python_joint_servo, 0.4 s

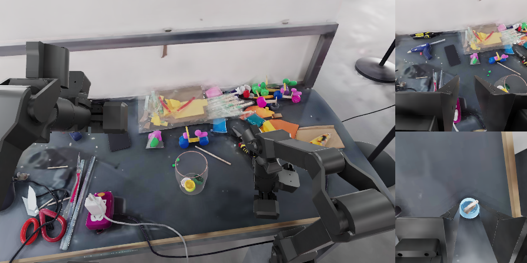R joints 5 82 41 -53 7 111, 193 -234 14, -6 -14 -99, -97 26 2, 27. L joints -10 68 85 -65 -1 -1, 294 181 295, 65 -11 -76, -16 -99 1, 22. Camera -132 3 699, 66 -9 -74, -13 -99 0
right.servo_j([0.092, 1.437, 0.721, -0.929, 0.129, 1.931])
right.gripper.move(0.027)
left.servo_j([-0.175, 1.191, 1.475, -1.138, -0.012, -0.016])
left.gripper.move(0.022)

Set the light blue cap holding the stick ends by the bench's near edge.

right.servo_j([0.089, 1.429, 0.714, -0.922, 0.127, 1.928])
right.gripper.move(0.046)
